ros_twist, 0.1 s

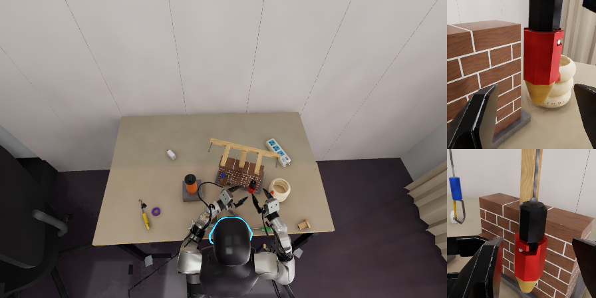R 298 -133 210, 88 47 0, 47 -88 1, 54. L 322 -64 153, 55 -84 4, -84 -55 1, 59. Camera -128 33 1189, 56 0 -83, 4 -100 3

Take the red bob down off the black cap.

right_twist: {linear: {x: -0.002, y: 0.004, z: -0.001}, angular: {x: 0.00, y: 0.00, z: 0.00}}
right_gripper: {position: 0.054}
left_twist: {linear: {x: 0.006, y: 0.006, z: -0.002}, angular: {x: 0.00, y: 0.00, z: 0.00}}
left_gripper: {position: 0.058}
